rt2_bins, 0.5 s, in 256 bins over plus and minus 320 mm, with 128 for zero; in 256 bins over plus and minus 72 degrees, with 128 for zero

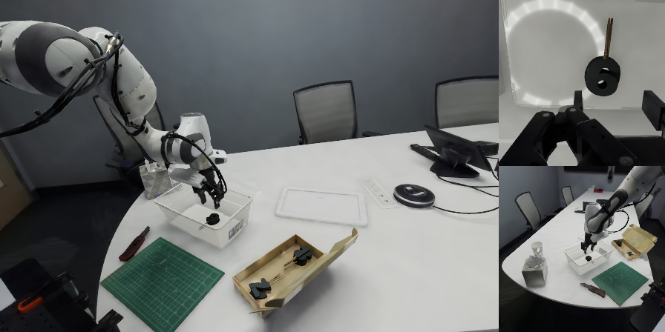R 672 66 82, 0 0 -100, 1 100 0, 63. Camera 125 -531 631, 72 52 -46, 55 -83 -9

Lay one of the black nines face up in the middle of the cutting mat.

0 128 127 111 128 128 121 73
